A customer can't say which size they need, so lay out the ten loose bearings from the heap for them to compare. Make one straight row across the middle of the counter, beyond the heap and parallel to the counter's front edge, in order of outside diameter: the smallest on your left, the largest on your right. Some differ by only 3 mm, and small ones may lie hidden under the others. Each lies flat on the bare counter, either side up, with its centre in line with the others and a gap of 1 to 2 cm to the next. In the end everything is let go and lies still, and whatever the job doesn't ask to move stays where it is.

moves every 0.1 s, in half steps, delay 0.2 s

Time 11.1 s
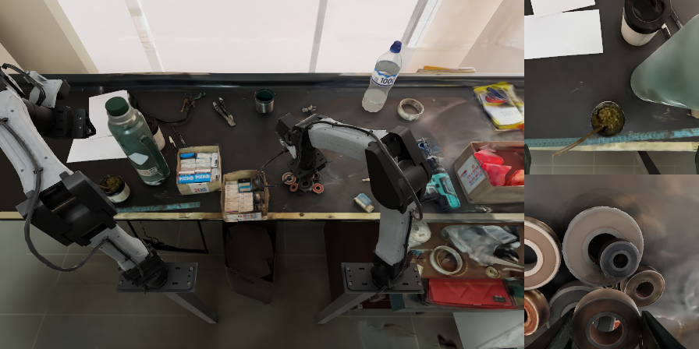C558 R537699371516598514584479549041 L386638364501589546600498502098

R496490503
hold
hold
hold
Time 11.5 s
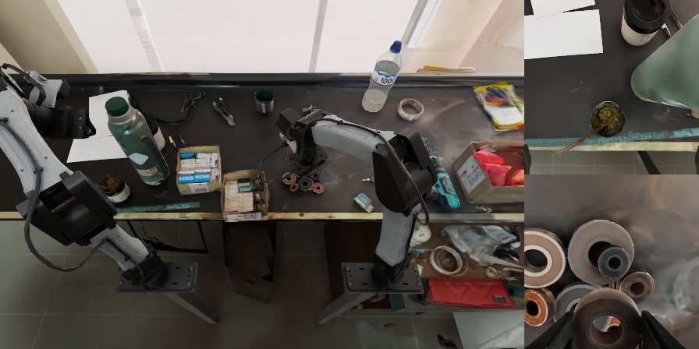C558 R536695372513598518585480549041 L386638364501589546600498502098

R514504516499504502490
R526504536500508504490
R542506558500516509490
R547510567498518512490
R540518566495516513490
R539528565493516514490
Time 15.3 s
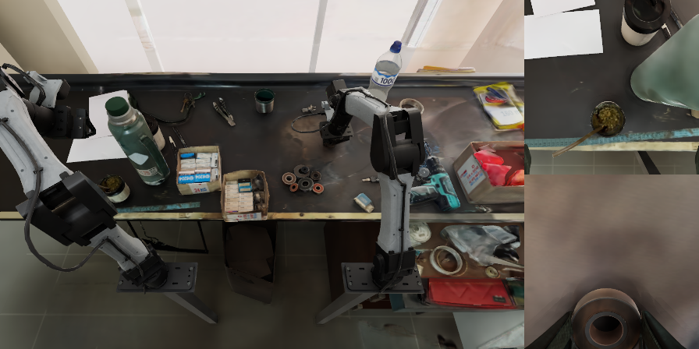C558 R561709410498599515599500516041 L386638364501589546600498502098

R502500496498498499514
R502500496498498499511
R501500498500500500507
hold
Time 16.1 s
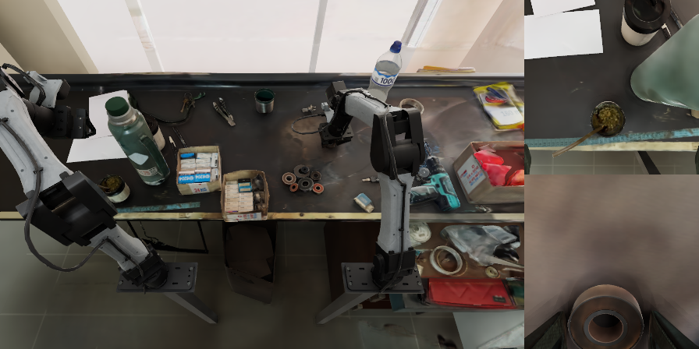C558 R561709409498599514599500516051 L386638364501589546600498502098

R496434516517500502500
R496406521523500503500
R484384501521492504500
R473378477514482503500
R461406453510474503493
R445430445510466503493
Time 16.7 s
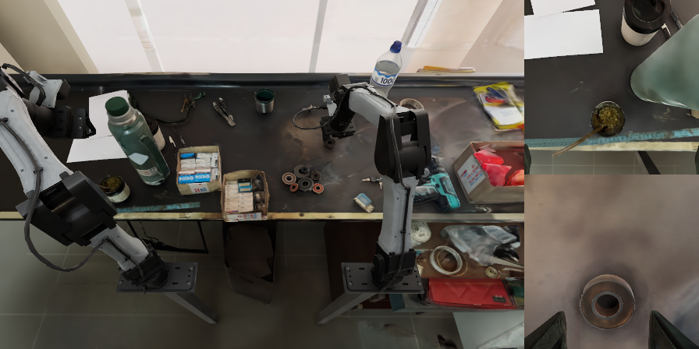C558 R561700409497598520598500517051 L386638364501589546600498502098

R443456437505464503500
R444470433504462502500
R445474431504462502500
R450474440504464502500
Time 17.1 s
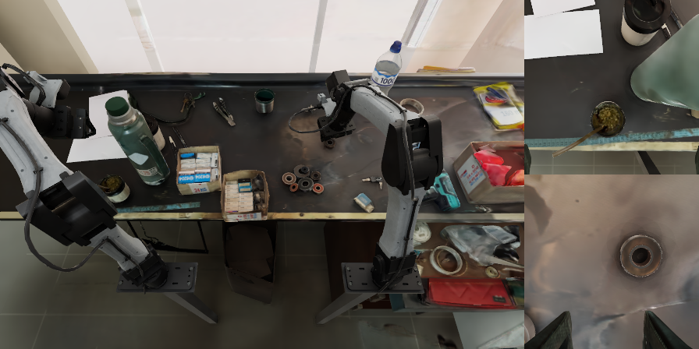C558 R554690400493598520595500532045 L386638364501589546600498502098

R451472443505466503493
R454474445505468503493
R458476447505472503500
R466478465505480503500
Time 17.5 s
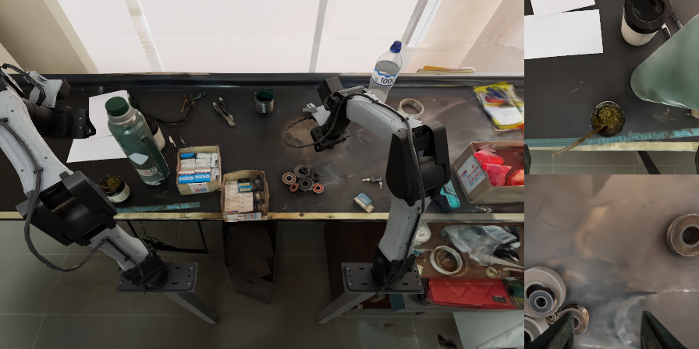C558 R548689389490598518588500548040 L386638364501589546600498502098

R472480472505484503500
R475484474504486502500
R474484471504486502500
R477482475505488503500
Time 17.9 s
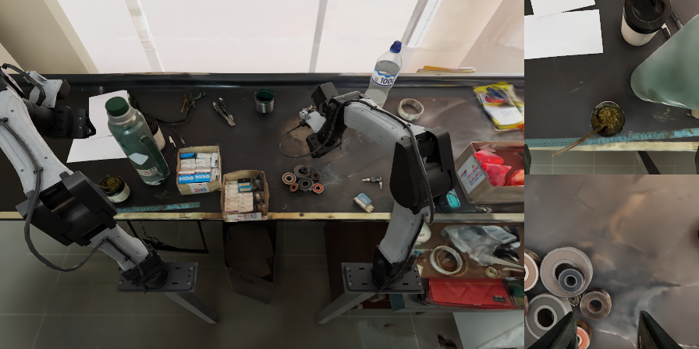C558 R544688383488598517583500556038 L386638364501589546600498502098

R480482478505490503500
R481482481505492503500
R480482483503492504500
R481484484503494504500
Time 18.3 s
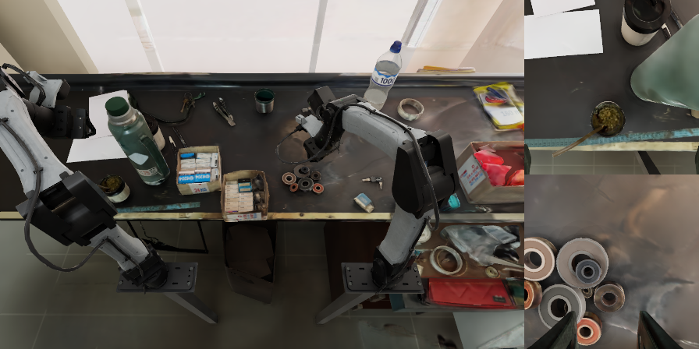C558 R541687379487598517580500560038 L386638364501589546600498502098

R483484485504494502500
R487484486
R490486488
R495488493
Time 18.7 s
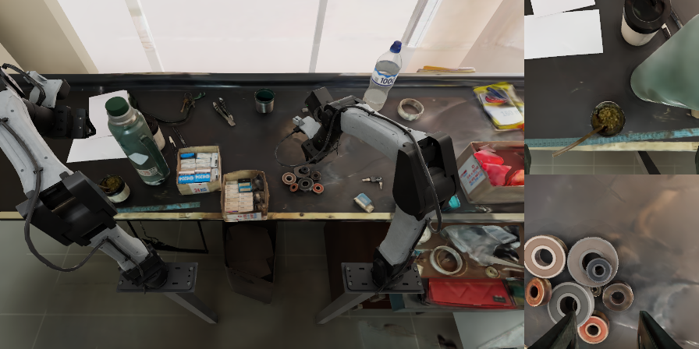C558 R539687378486598517578500562038 L386638364501589546600498502098

R495488493
R494486495
R494488495
R496490495
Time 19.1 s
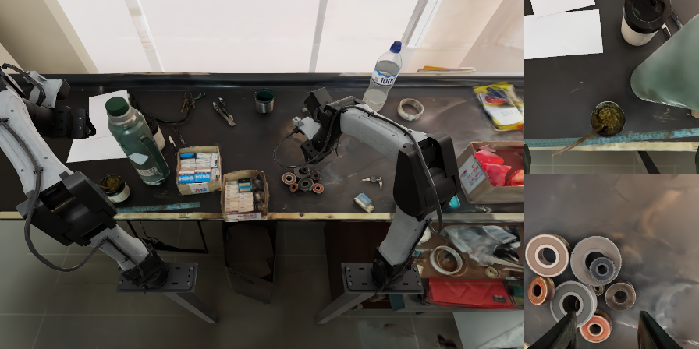C558 R539686377486598517578500563038 L386638364501589546600498502098

R497494496
hold
hold
hold
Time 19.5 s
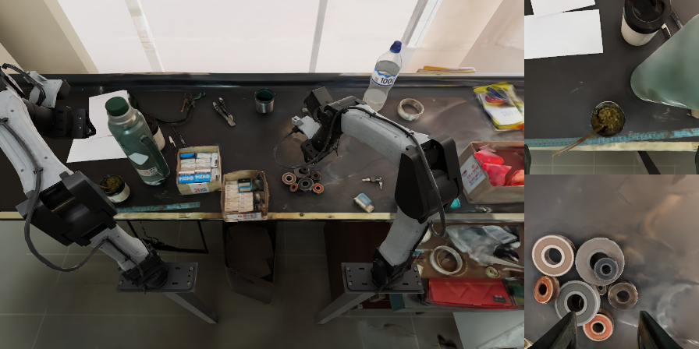C558 R538685377485597518577500564038 L386638364501589546600498502098

hold
R498516499
R494532499
R487554504500502500506
R485566508500502500506
R492558507
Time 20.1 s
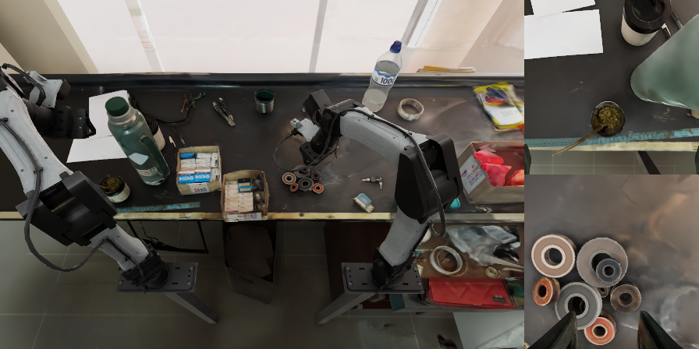C558 R537687376485597519577500564039 L386638364501589546600498502098

R499564502493504496500
R502564501493504496500
R502562501493504496500
R503558499493504496500
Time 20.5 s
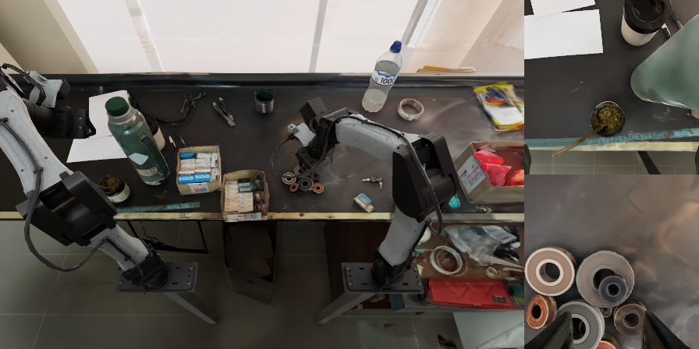C558 R536694377483596521576499564044 L386638364501589546600498502098

R502552501493504496500
R503548499495502497500
R503544499495502497500
R504542502493502496500
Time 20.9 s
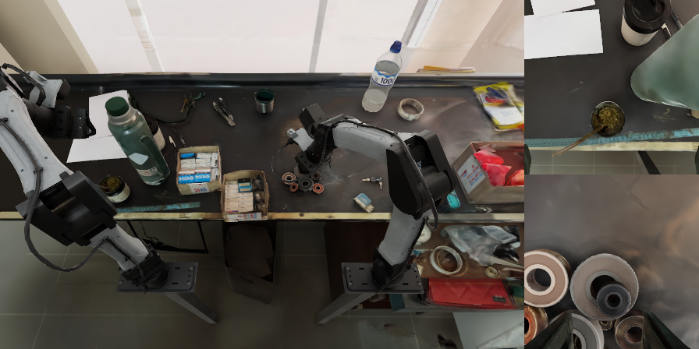C558 R536699378484597520577500564044 L386638364501589546600498502098

R503540506493502496500
R502540510495502497500
R502534510
R503528506
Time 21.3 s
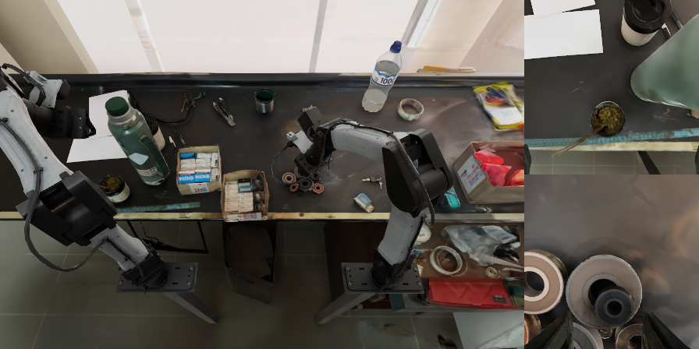C558 R536702377484597519577500564044 L386638364501589546600498502098

R504526505495502497500
R505526503495502497500
R504526505495502497500
R504524505495502497500
R503518504
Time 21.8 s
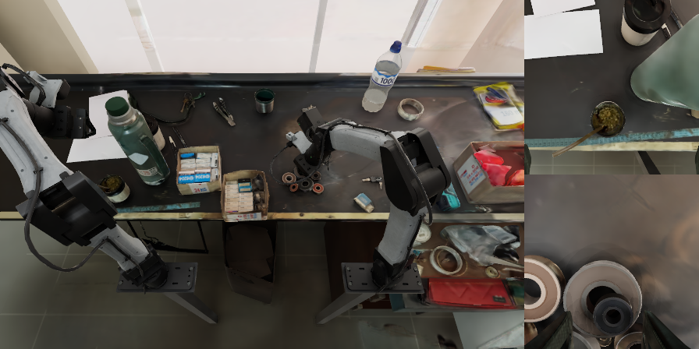C558 R535703378484597520577500564044 L386638364501589546600498502098

R502506505
R499500506
R499500506
R500500504
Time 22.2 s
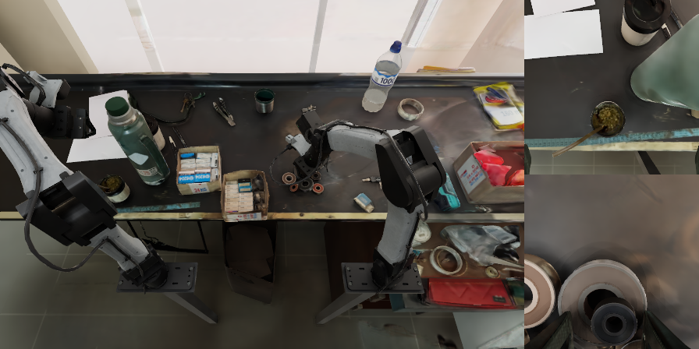C558 R535706378485597517577500564044 L386638364501589546600498502098

R500500504
R500500504
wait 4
R502498501500500500474
R500498500500500500474
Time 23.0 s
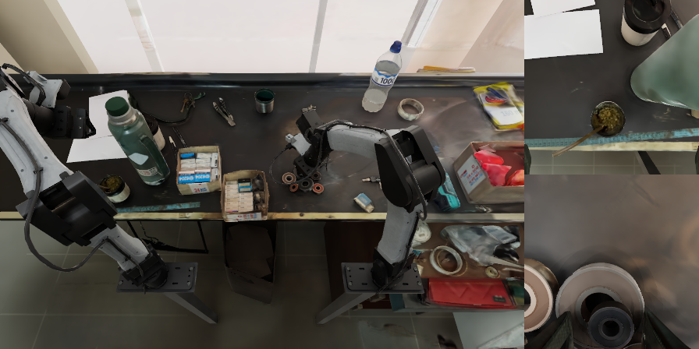C558 R535706378485597518577500564044 L386638364501589546600498502098

R499500497500500500487
R497500496500500500493
R497500496500500500494
R499500497500500500494
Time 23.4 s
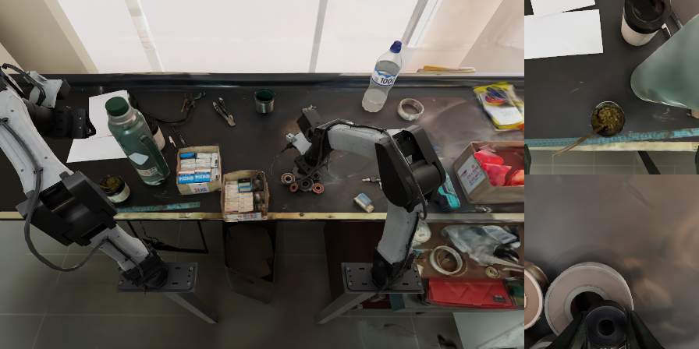C558 R536706379485597518577500564025 L386638364501589546600498502098

R498492499
R497482501504500502490
R498468504507500504490
R497452505509500505504
R496442507511500506500
R494432511514500507500
R491438513516500508500
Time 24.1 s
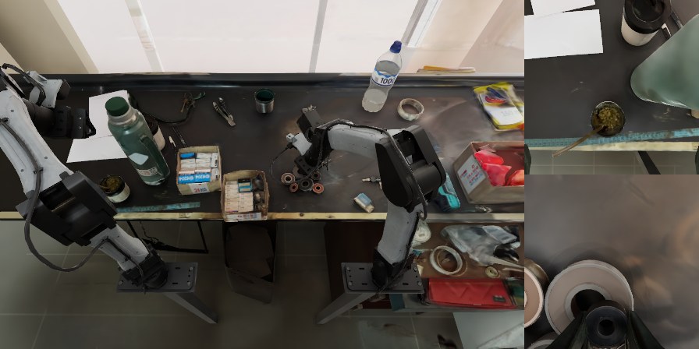C558 R536705378486597517577500563025 L386638364501589546600498502098

R493448510512500506500
R495460509509500505500
R496464507509500505500
R496464507509500505500
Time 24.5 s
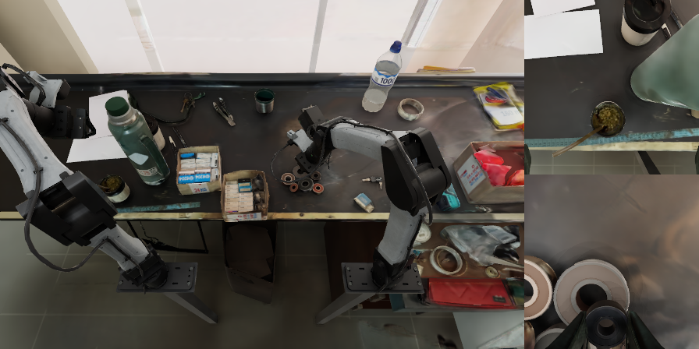C558 R536702379484597520577499563025 L386638364501589546600498502098

R496464507507500504500
R496470507507500504500
R496480507505500503500
R499492502
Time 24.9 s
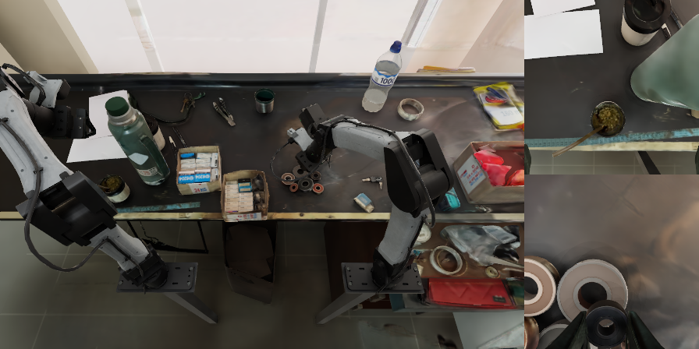C558 R536699379483596522577499563025 L386638364501589546600498502098

hold
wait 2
R481498510500504500500
R461496518498508499500
R440502530495512497500
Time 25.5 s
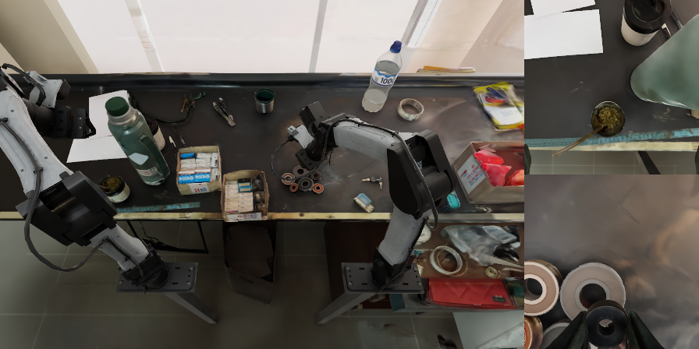C558 R535697380482596524577499563025 L386638364501589546600498502098

R432522532488518494500
R442536526486520493500
R449534539488522492500
R451530551488522492500
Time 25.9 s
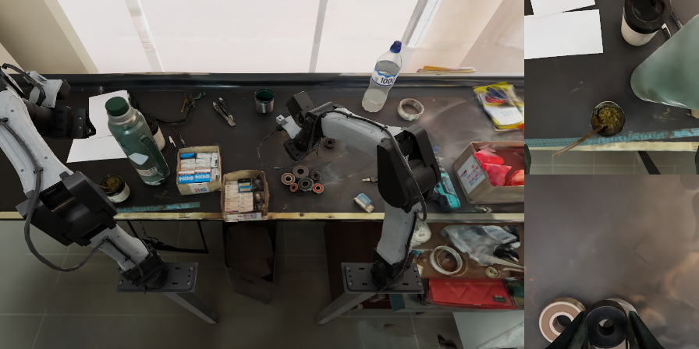C558 R525692386482595524580500560025 L386638364501589546600498502098

R455532556490522493500
R470540563492516494500
R482544570493510492500
R493544562495506493500
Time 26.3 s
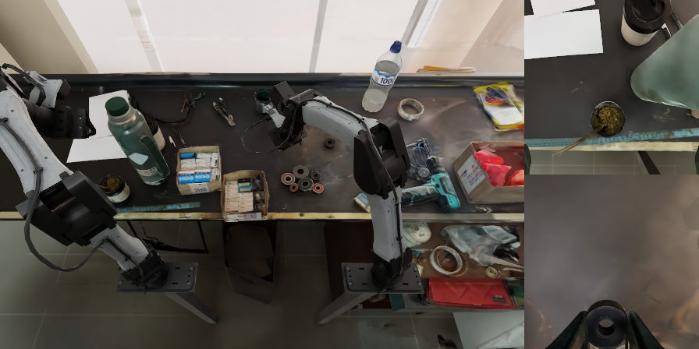C558 R516692395485596523585501552025 L386638364501589546600498502098

R501558555495504493500
R508566545493502492500
R509570539493500492500
R510564521491500491500
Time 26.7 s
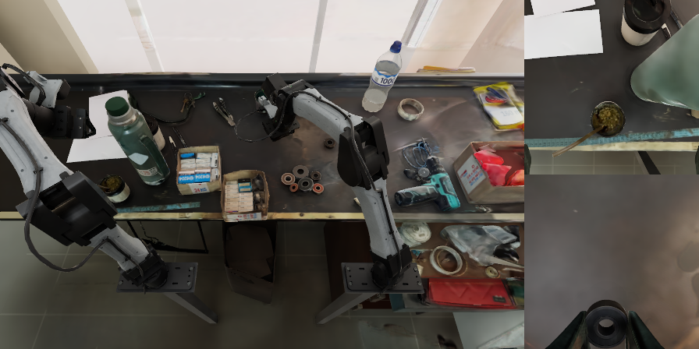C558 R512693405485596523587502549025 L386638364501589546600498502098

R509564509493498492500
R506562505493498492500
R506566505493498492500
R508572506493498492500
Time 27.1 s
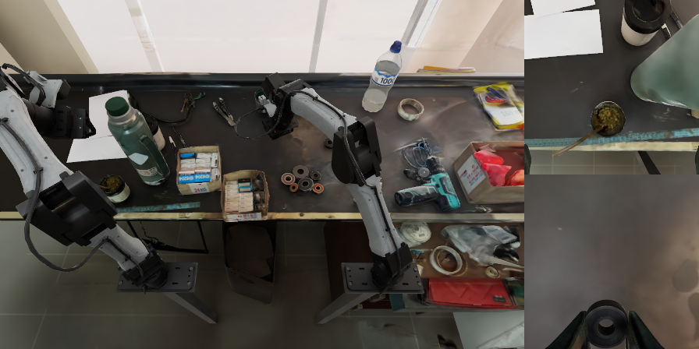C558 R512697408486596523588502548025 L386638364501589546600498502098

R508566506495498493500
R509562505495498493500
R511566501493498492500
R512572499491498491500
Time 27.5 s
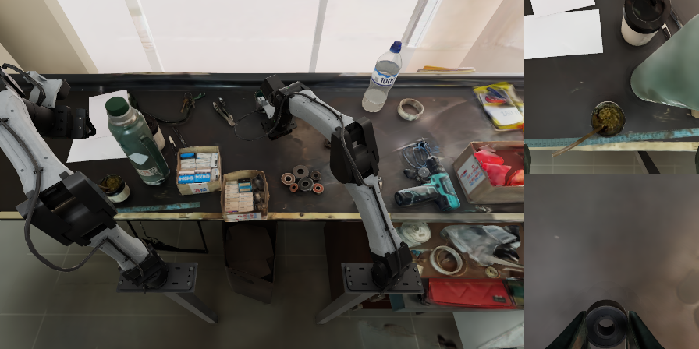C558 R511699410485596524588502548025 L386638364501589546600498502098

R513572496489498490500
R514566494489498490500
R513558496491498491500
R513554496493498492500
